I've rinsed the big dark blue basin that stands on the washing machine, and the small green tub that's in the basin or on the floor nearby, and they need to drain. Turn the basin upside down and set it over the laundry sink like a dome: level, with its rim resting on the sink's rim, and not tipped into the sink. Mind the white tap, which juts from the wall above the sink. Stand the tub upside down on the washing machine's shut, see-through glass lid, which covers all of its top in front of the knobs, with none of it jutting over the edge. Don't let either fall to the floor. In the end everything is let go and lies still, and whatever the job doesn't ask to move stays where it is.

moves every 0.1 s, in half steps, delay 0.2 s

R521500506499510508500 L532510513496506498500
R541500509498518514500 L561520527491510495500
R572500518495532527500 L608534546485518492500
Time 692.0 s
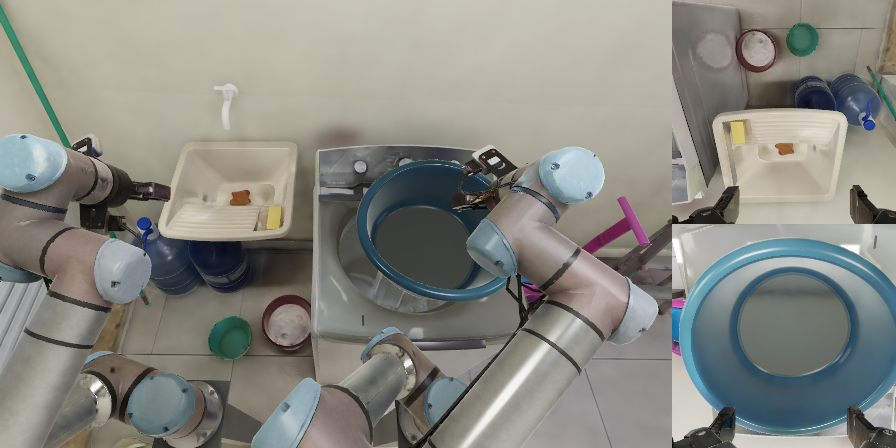C557 R580661366502588548400501502088 L400662370502587549400501501087

R595500524492542535500 L642544561481524490500
R614500528491548541500 L669552572478530486500
R624502530491554545500 L686556578476532487500
R630502532491556547500 L696560583474534485500
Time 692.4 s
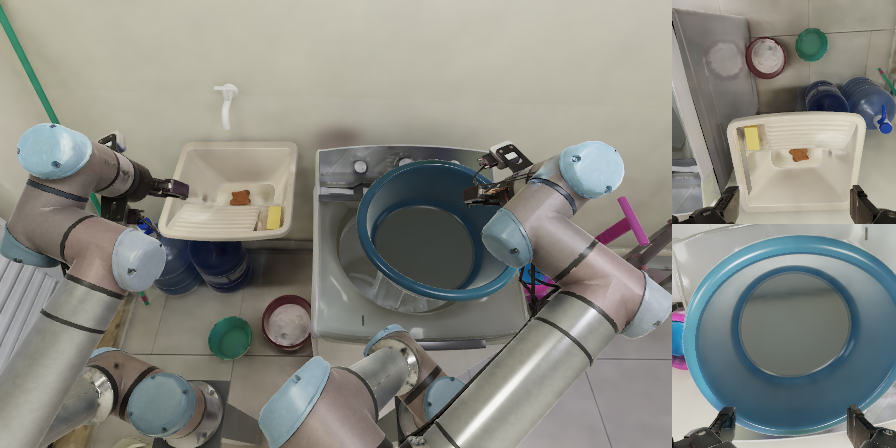C557 R587661368499589546401492513088 L411665374507590544400504508087

R635502533491558547500 L701560584474534485500
R637502533489558549500 L703562584474534485500
R637500533489558549500 L703562584474534485500
R637500533489558549500 L703562584474534485500
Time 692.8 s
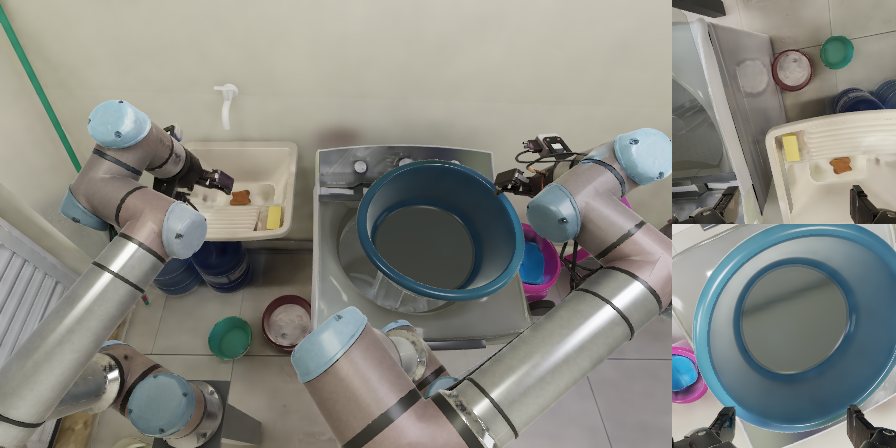C557 R602661372492590543410475536088 L433673384518593532403512520087

R637500533489558549500 L703562584474534485500
R635502533489558547500 L703562584474536485500
R632502531489558547500 L703564586474536485500
R616502527491550541500 L703564586474536485500
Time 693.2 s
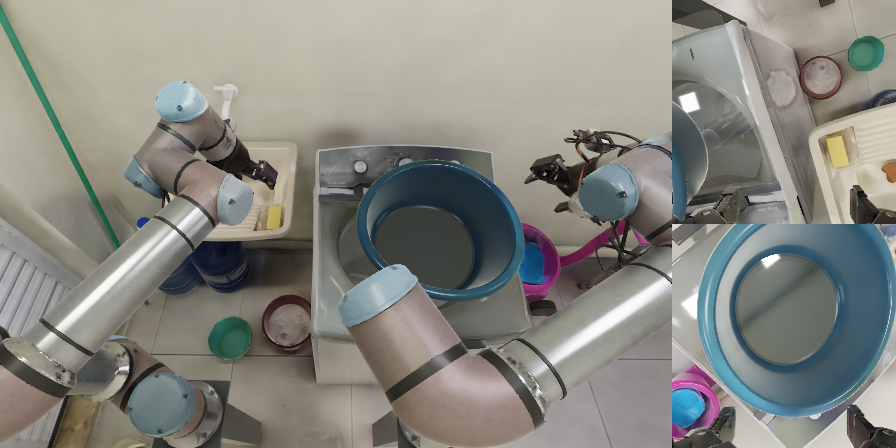C557 R618661376484589542428460557088 L457680394527594519408520532087

R599502523494542535500 L703564586474536485500
R570500516495530525500 L703564584474534485500
R547500511498520516500 L703564584472534485500
R527500507499512510500 L701564584472534485500
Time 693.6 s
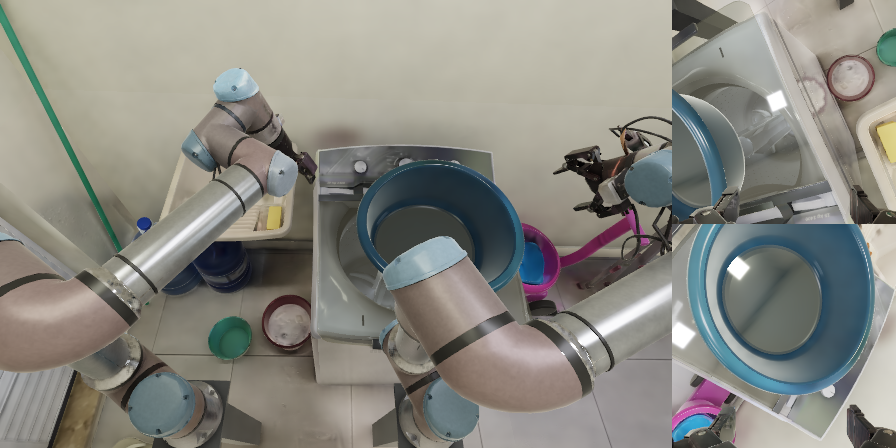C557 R633662379477587543452451573088 L485688406536593502416531544087

R515500504499506506500 L701564584472534485500
R508500503 L694562581474534487500
R504500502 L686560578476532487500
L656552563481528488500
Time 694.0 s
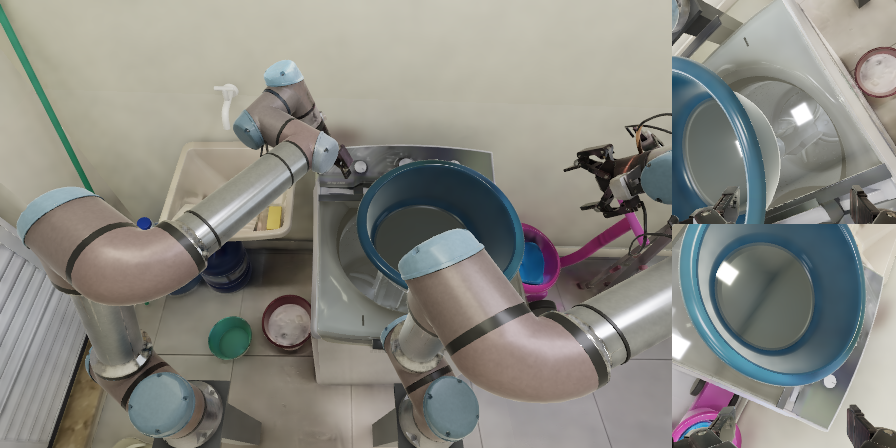C557 R636662380476587544457450575088 L506695415540591488424541550087

L627544552483522490500
L586530535489516493500
L553520520494510497500
L529510511496506498500
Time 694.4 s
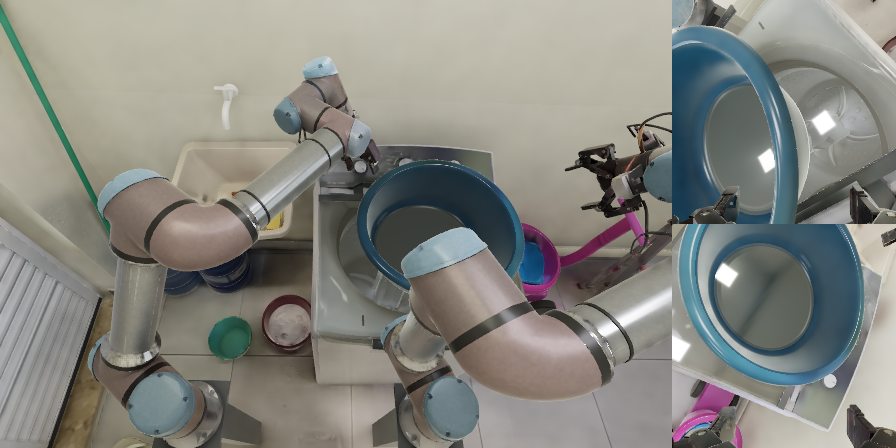C557 R637662380475587543458450576088 L525701423542587475432549555087

L515506504
L508502503
L504502502
hold
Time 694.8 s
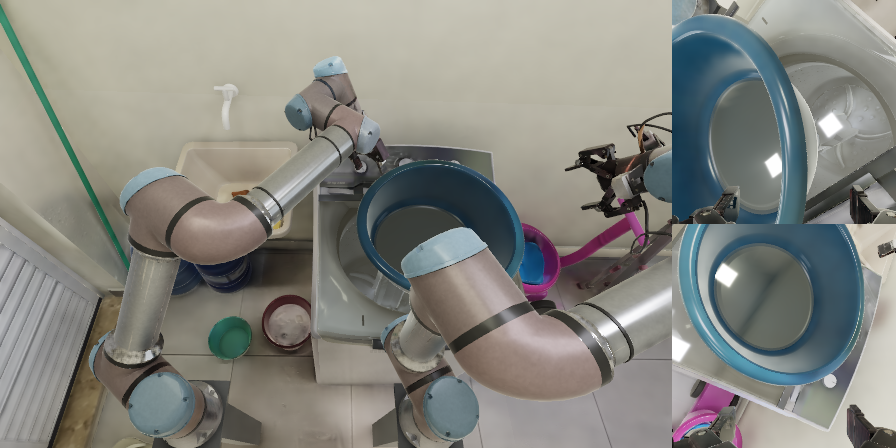C557 R637662380475587543458450576088 L530703425542586471434551556087

hold
hold
hold
hold
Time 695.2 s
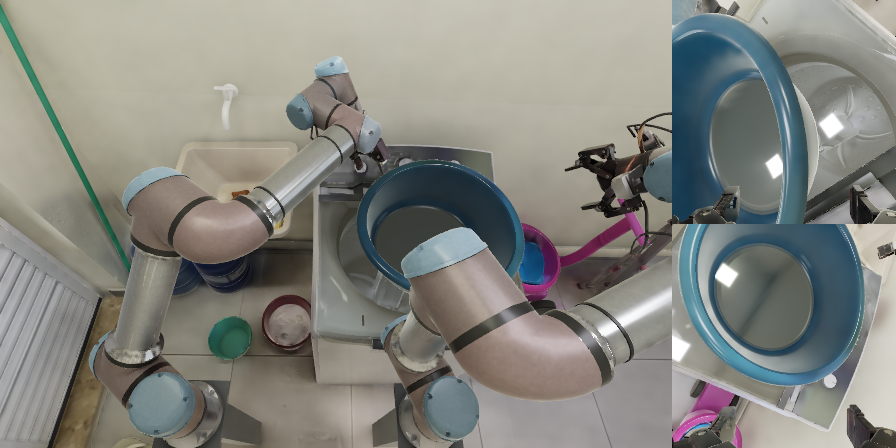C557 R637662380475587543458450576088 L531703425542586471435551556087

L509518493
L519536488
L532564478
L541584471
L547594467500498498479
L548602464500498498479
L543592467500500498479
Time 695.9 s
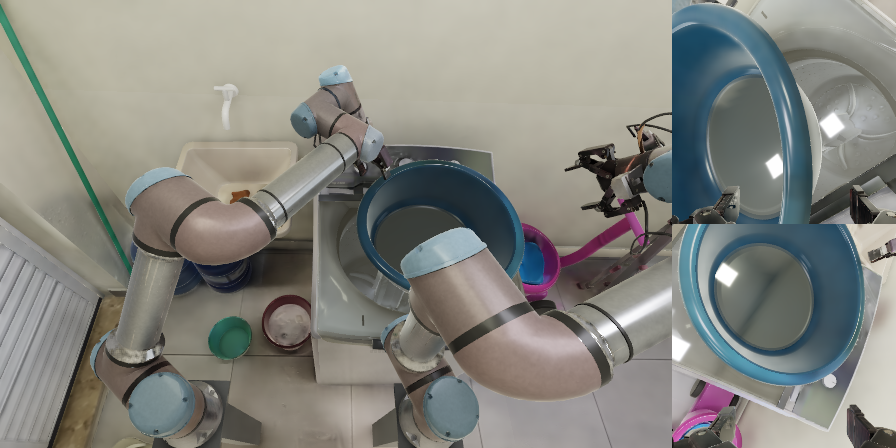C557 R637662380475587543458450576088 L535710422542586471435551556087

L537580472
L528560479500500500460
L519544486498500500460
L511528491498500500460
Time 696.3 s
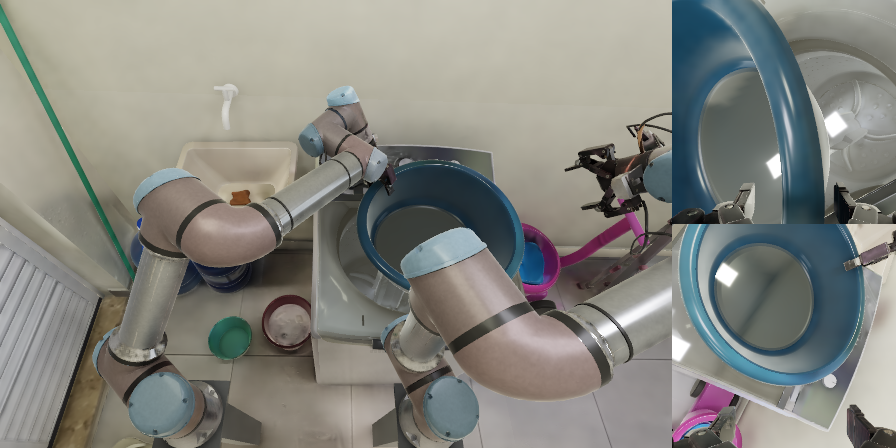C557 R637662380475587543458450576088 L540721419543585471435552556066

L505516493500500500460
L504510496500500500460
L502506498500500500460
L502504498500500500470
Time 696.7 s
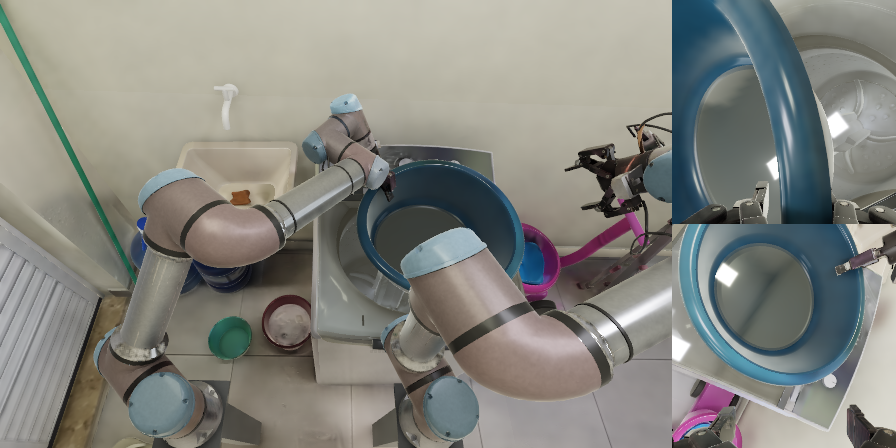C557 R637662380475587543458450576088 L541724418543585471435552556031

L500502498500500500470
L500502498500500500470
hold
hold
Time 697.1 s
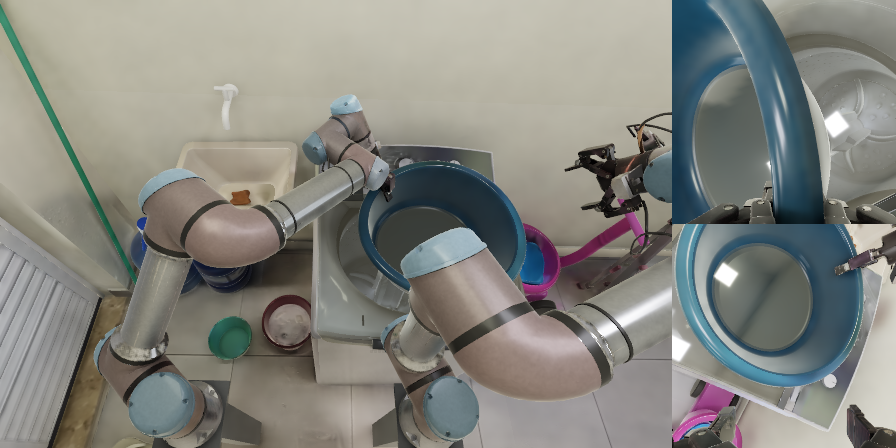C557 R637662380475587543458450576088 L541724418544585471435552556031

hold
L494484499500500504490
L492464497
L481426496505504511490
L473388497512506517490
L463346494519510526490
L455320491524514536490
L446306486529518541490
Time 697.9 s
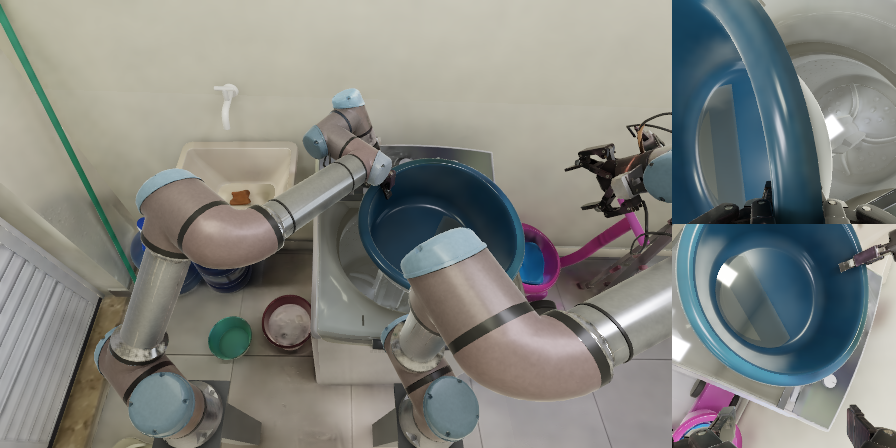C557 R637662380475587543458450576088 L539716417538588473434547558030

L440298483533520543490
L433308473539524544490
L428320468543526543490
L423336460547528541490
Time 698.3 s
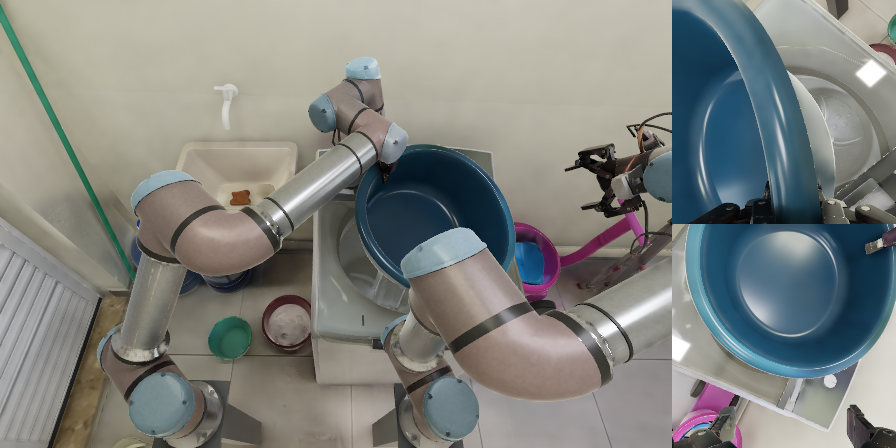C557 R637662380475587543458450576088 L534697416523595480432530566029

L421348457551530541490
L420358455553532538490
L418364453555534538490
L416374453555532538490
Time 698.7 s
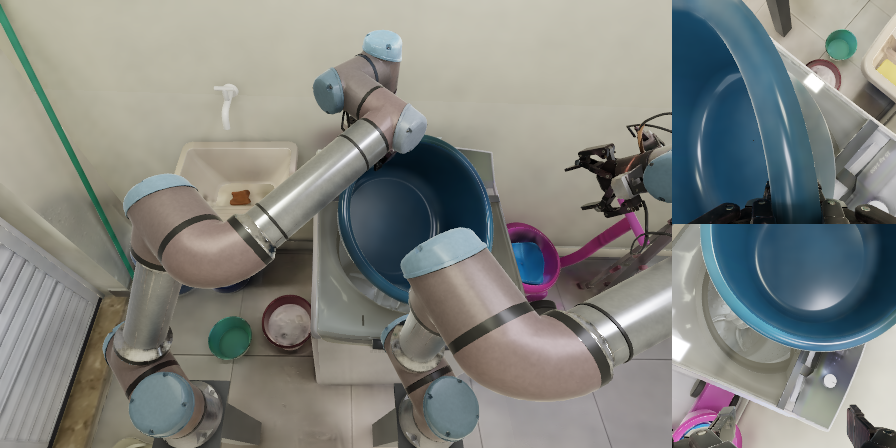C557 R637662380475587543458450576088 L525678412504600497437505577029

L416382455554532536490
L415392461556530532490
L414400465558528530490
L414408469557528526490
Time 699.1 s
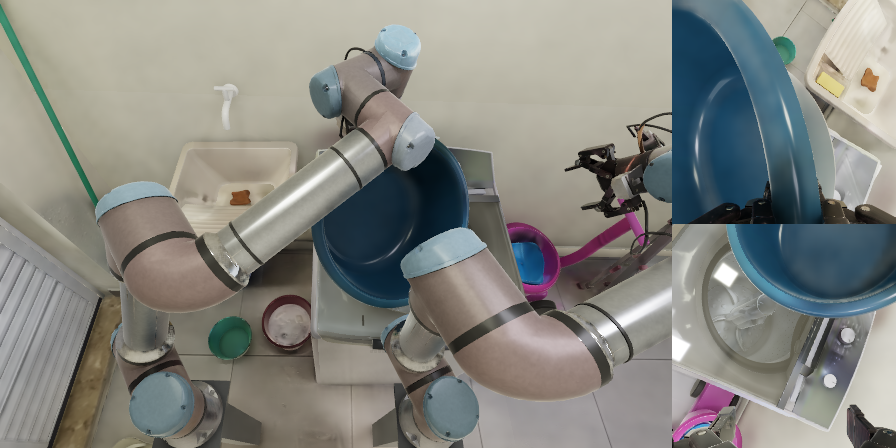C557 R637662380475587543458450576088 L516663406489597520449477583029

L412412472559526524490
L413416474559526524490
L413418474559526522490
L411420474559524522490
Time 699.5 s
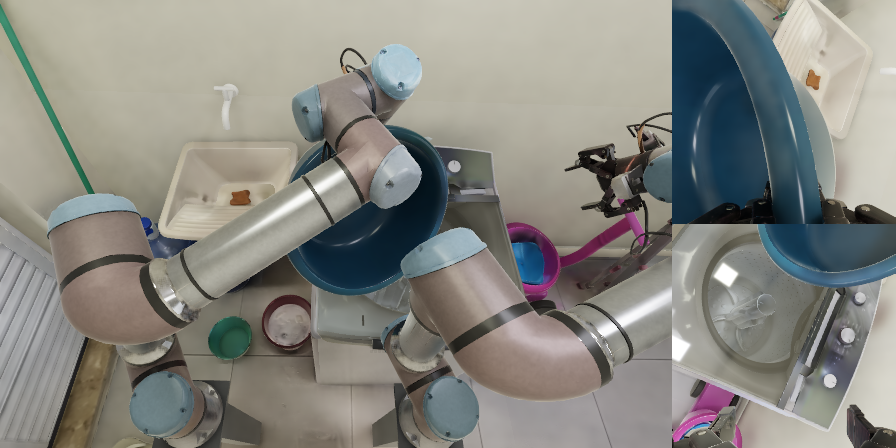C557 R637662380475587543458450576088 L505651402481586547465450579029

L411422474559524522490
L409430474561522521490
L406438472561518521490
L402448473563514519490
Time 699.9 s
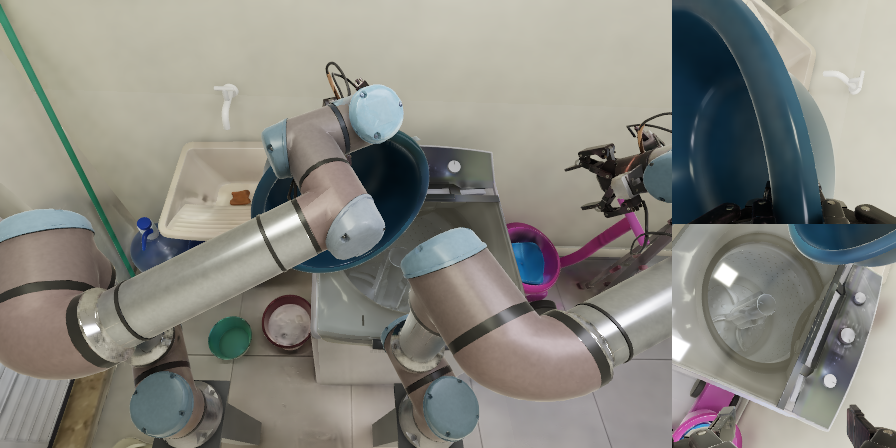C557 R637662380475587543458450576088 L496643399480573565477431569029

L398456471564510517490
L396462471564508515490
L394466472566506515490
L394470472566506515490
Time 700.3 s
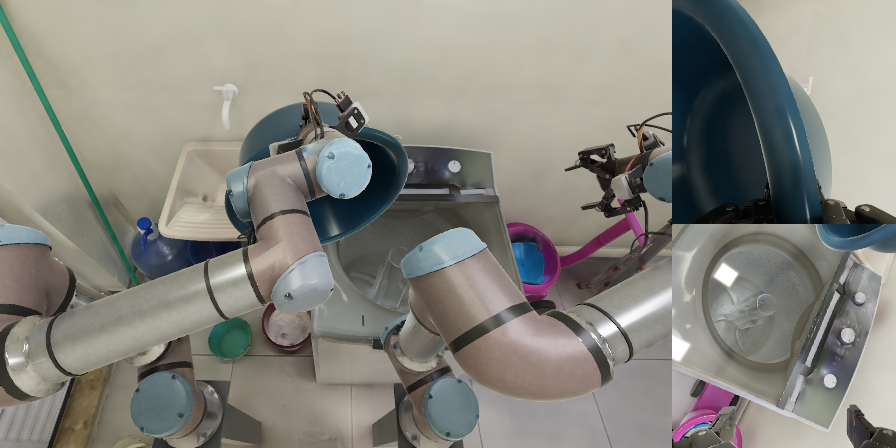C557 R637662380475587543458450576088 L484637396479552583488415550029

L392474474566504515490
L391480476566504515490
L391484478568502515490
L389488480568502515490
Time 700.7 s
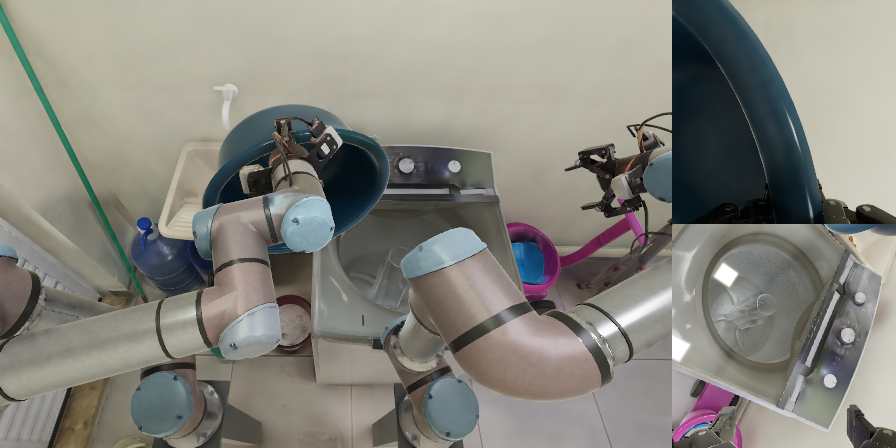C557 R637662380475587543458450576088 L471633392478526594494404526030

L389492482568502515490
L386500485566502515490
L384510487566502515490
L380528491566504513490
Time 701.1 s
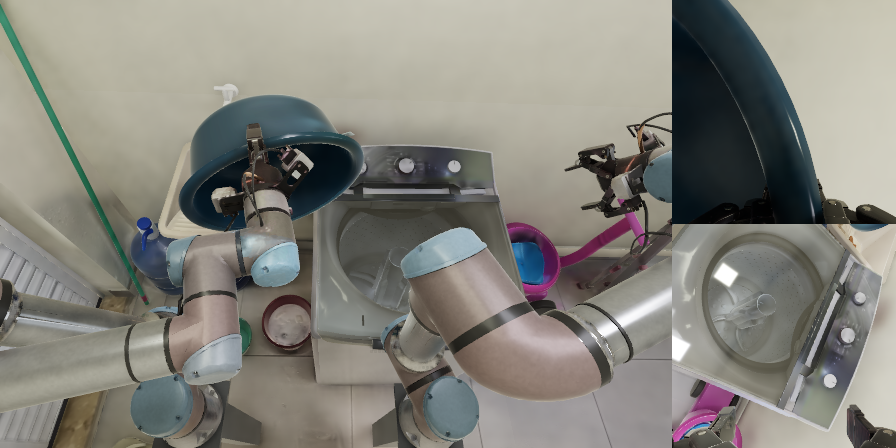C557 R637662380475587543458450576088 L458632390478498598501400498031

L379544493564506513490
L377564498560508511490
L377580500553512510490
L378598504547514509490
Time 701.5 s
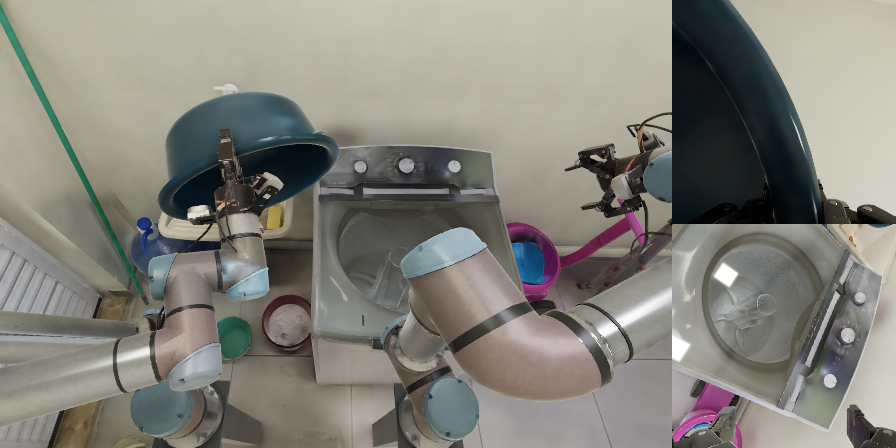C557 R637662380475587543458450576088 L442636389480467592507406468032

L378610506541516507490
L386624505537518506490
L390632504535518504490
L403642497532518502490
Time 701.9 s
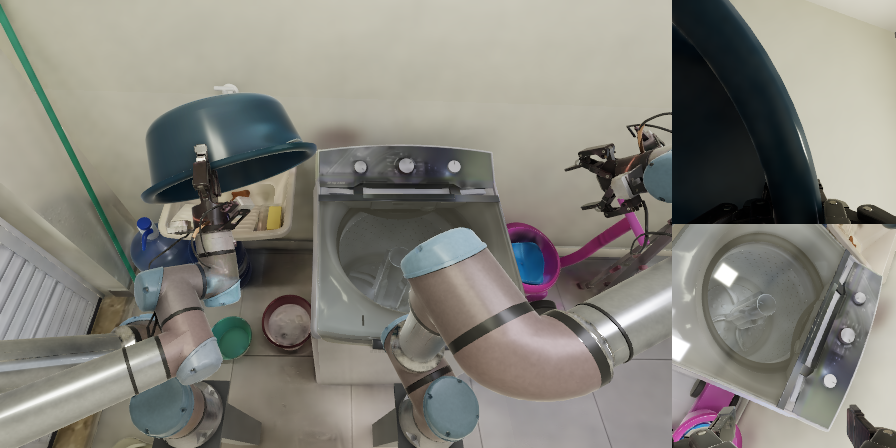C557 R637662380475587543458450576088 L427647390486449585508414449032

L415648491532516502490
L428656484532514500490
L437660477532514498490
L443662472534512498490
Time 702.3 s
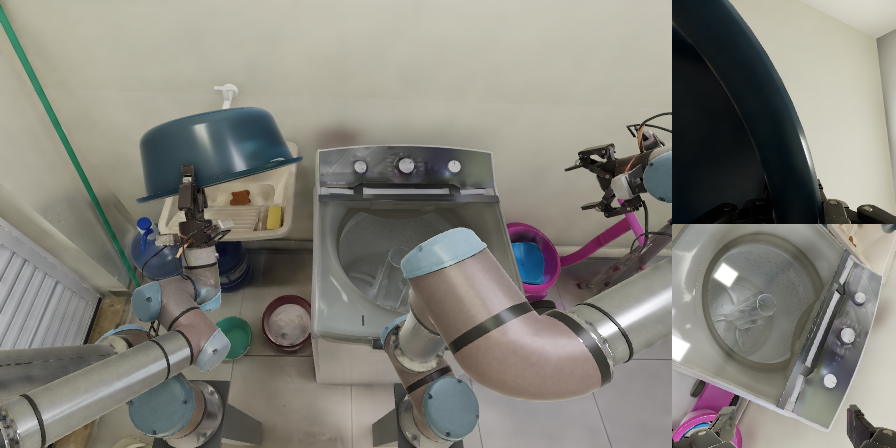C557 R637662380475587543458450576088 L417663391492439579505421439032

L446664470534512498490
L448662470534512498490
L450662469534512498490
L454642471530510497490
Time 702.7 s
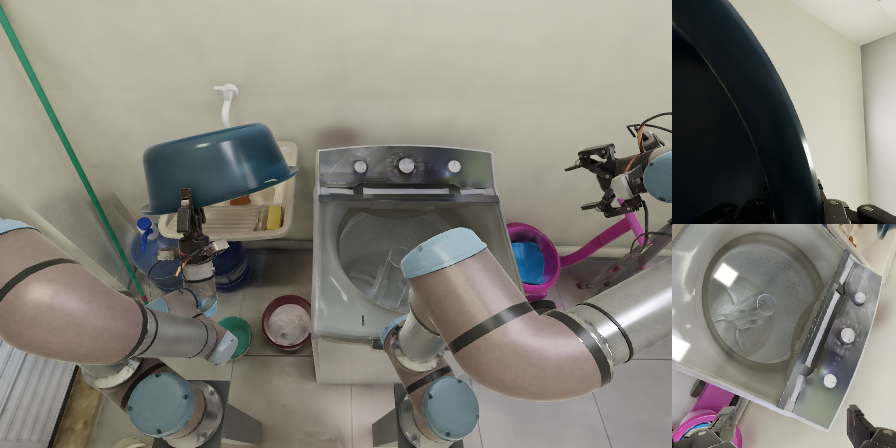C557 R637662380475587543458450576088 L411681390495429571501429429032

L463620474526508497490
L473582477518506498490
L482550484512504499490
L491524491506502499490
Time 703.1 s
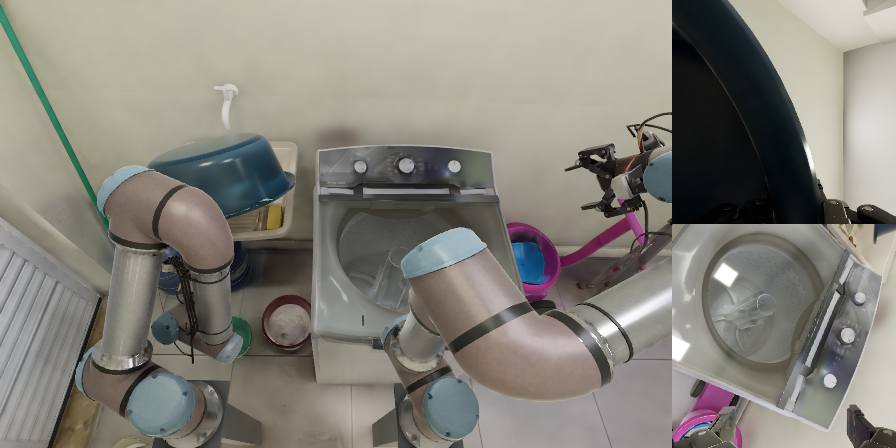C557 R637662380475587543458450576088 L406698387497422562497438421032

L495510494
L498502496
hold
hold
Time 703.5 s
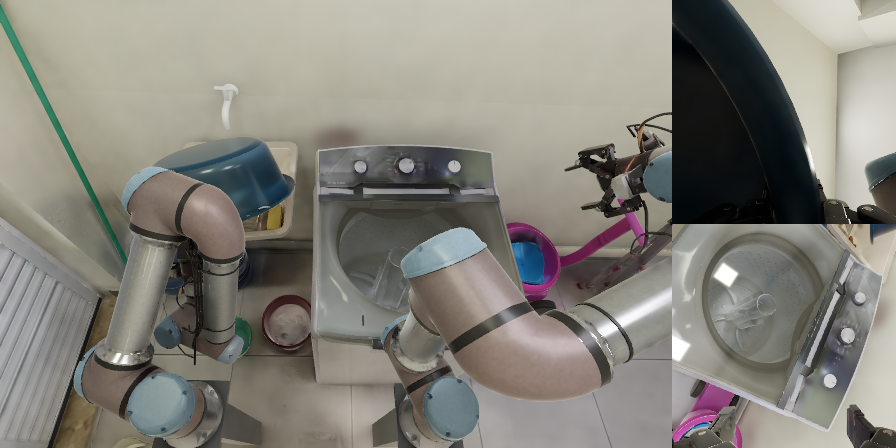C557 R637662380475587543458450576088 L405703386498420560496441420032

hold
hold
hold
hold
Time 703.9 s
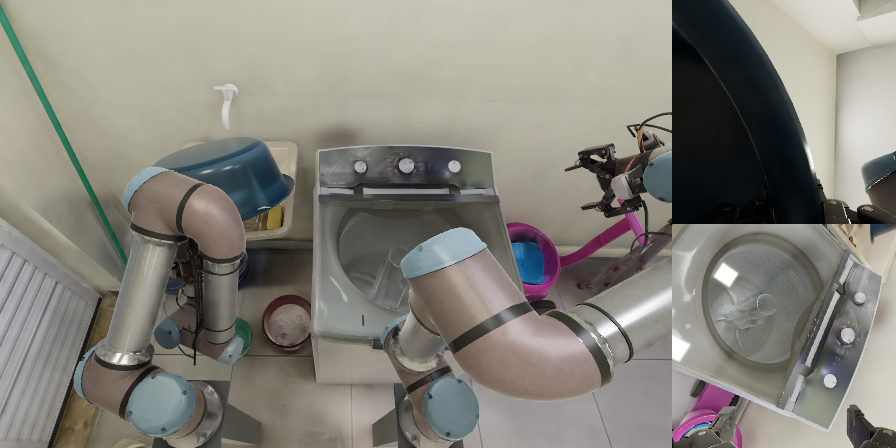C557 R637662380475587543458450576088 L405703385498419559496441419032

L502514500505498506490
L504528500511496511490
L508548499518494520490
L510566499523492528490
L510578501525490529490
L510584503527490527490
L509586511525492521490
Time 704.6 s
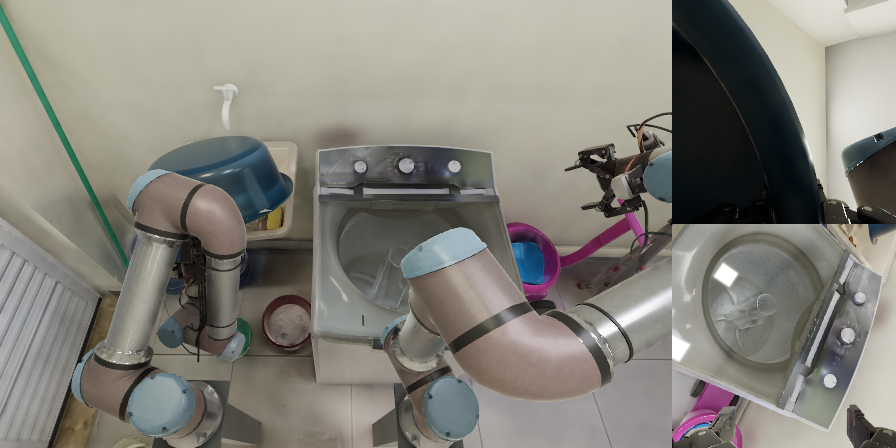C557 R637662380475587543458450576088 L406708385503415552503448415032

L508586517522494516490
L507584525517496510490
L505582530515496506490
L504578532508496503490
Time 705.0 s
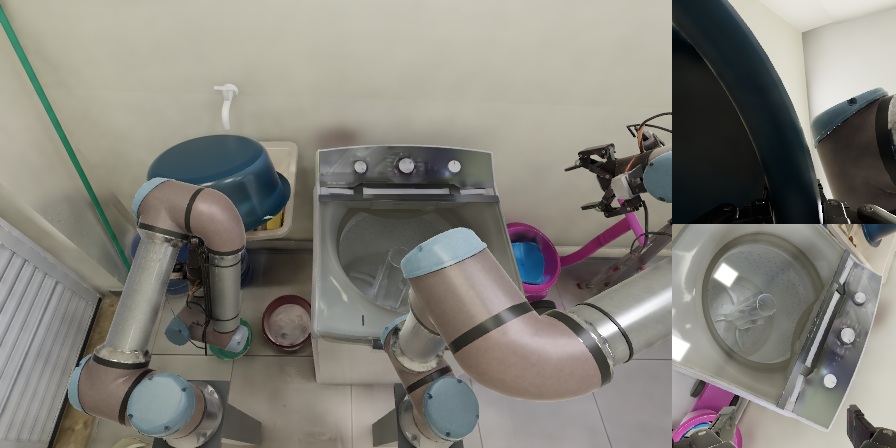C557 R637662380475587543458450576088 L407717387509411544509456411032

L501576530502496500490
L501574526494496499490
L501574524488494497490
L500574522481494496490
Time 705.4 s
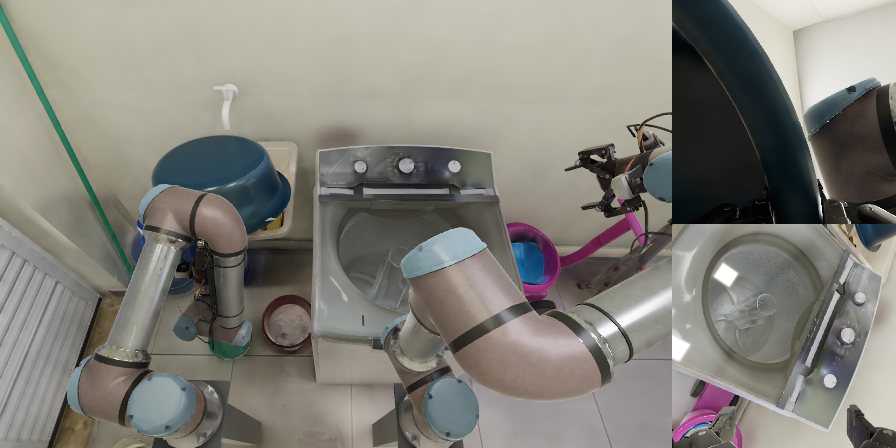C557 R637662380475587543458450576088 L407727391510409541512461409032

L500574522477494496490
L498576522473494497490
L498576522469494495490
L498574522469492495490
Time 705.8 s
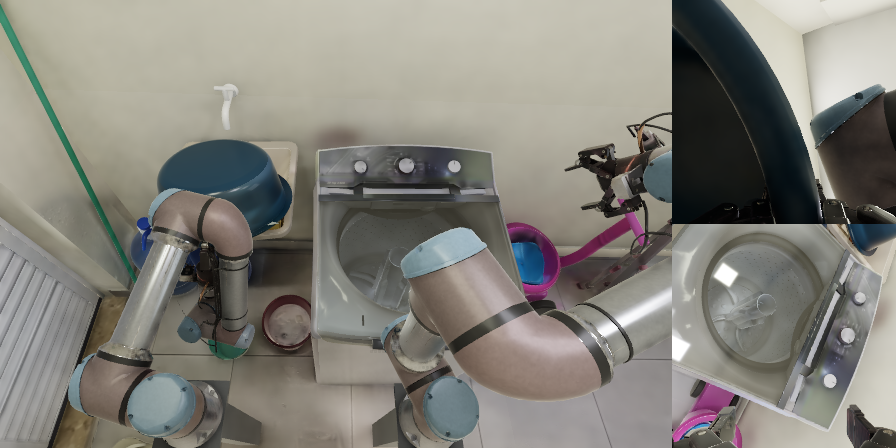C557 R637662380475587543458450576088 L407734393508411546513455411031

L498570520469492495490
L498558516473494497490
L500548514478494498490
L499534508486496498490
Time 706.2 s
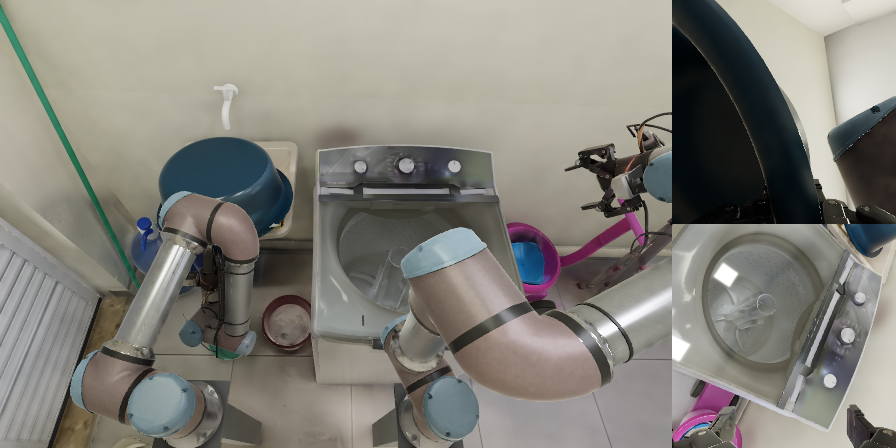C557 R637662380475587543458450576088 L407742395504417556514445418030

L499524506490498499490
L498516502494498499490
L500512502
L500508500
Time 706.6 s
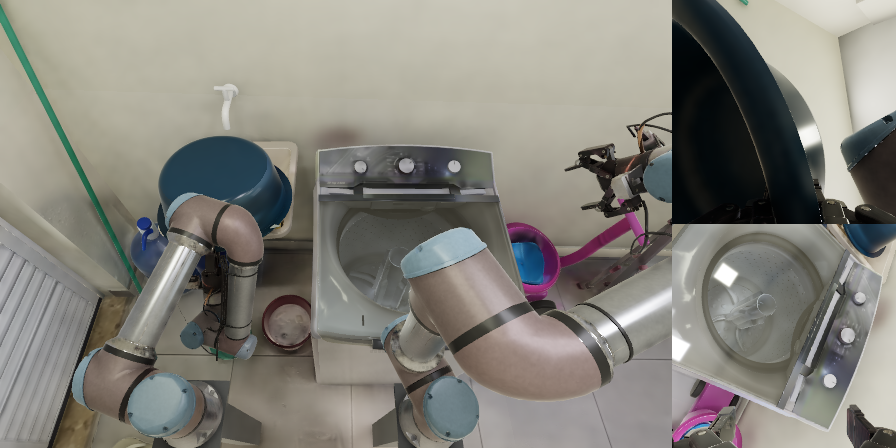C557 R637662380475587543458450576088 L407747397503421561515440421029

L500508500
L500506500
L500504500
hold
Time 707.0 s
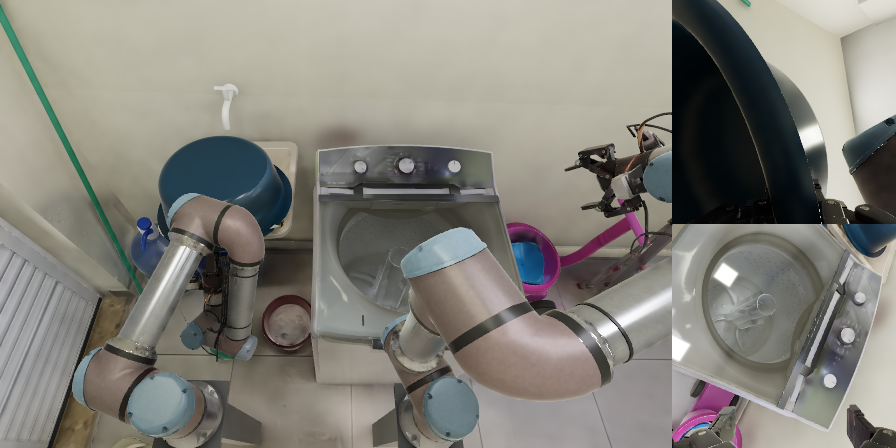C557 R637662380475587543458450576088 L407747397502421562515439422029

hold
hold
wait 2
L500502498498504498536
L500508496496506496536
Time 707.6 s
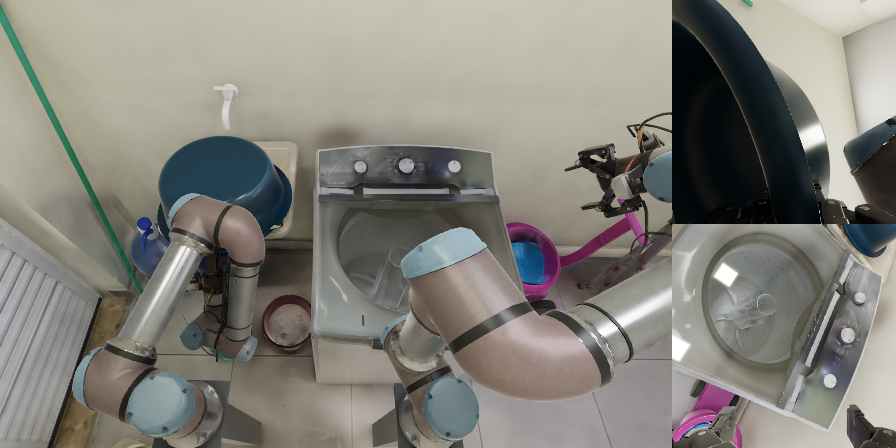C557 R637662380475587543458450576088 L407748397502422562515439423029

L501520490489514491536
L500532484484522484536
L502548478475530479536
L503558473469536477519
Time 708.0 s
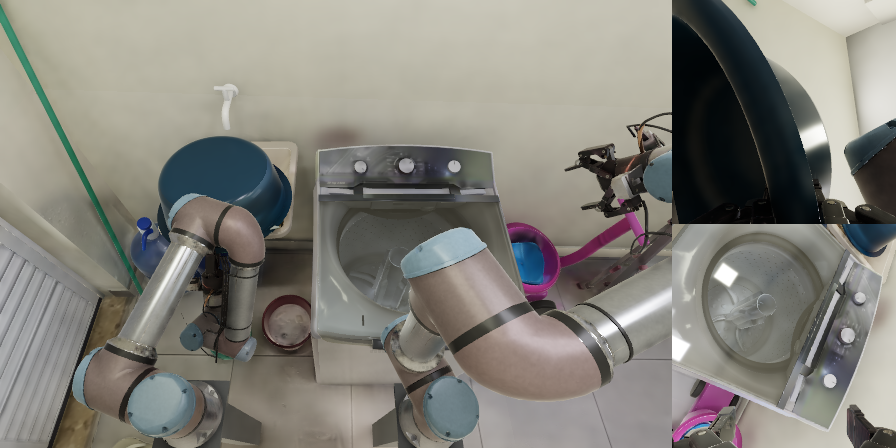C557 R637662380475587543458450576088 L407749396503424564511436424046

L505564473462542480515
L507568475456544487510
L510570481449546496523
L509570487446546502522
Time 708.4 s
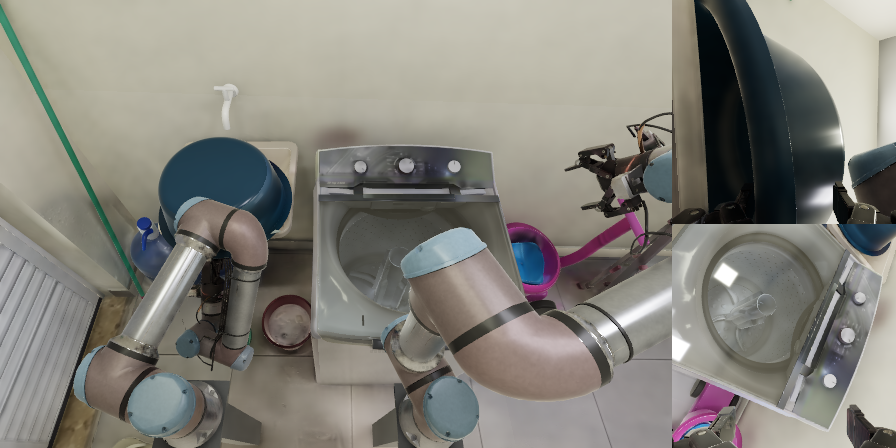C557 R637662380475587543458450576088 L407755393506431572496428431065

L508564495443546510518
L506560503441544515512
L503552512443540516507
L502544520444536518500
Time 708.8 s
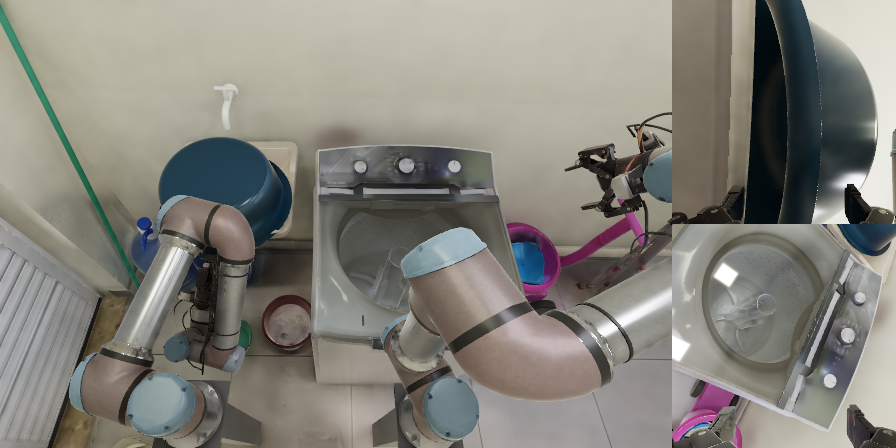C557 R637662380475587543458450576088 L409763392521448583486414450084

L499532528453528515500
L498522536461520512500
L499512544473514509500
L500504552485508506500
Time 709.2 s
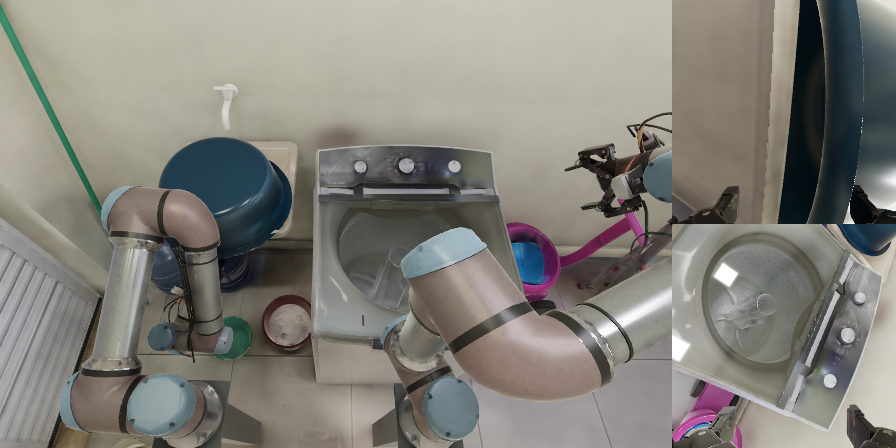C557 R637662380475587543458450576088 L409770394538470588487405473088

L500500556490504503500
L500498558
L501496560
L501496560498500502500
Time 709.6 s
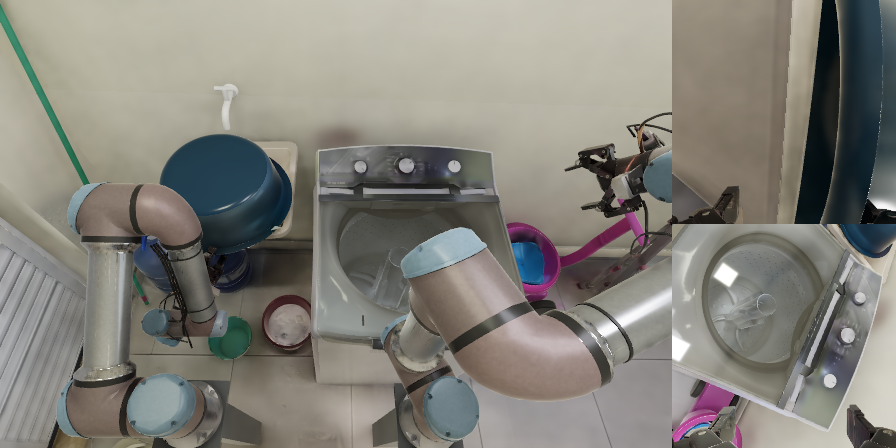C557 R637662380475587543458450576088 L409771400542480588489402483088

L501496562
L501496562
L500496554
L499496548498500500500
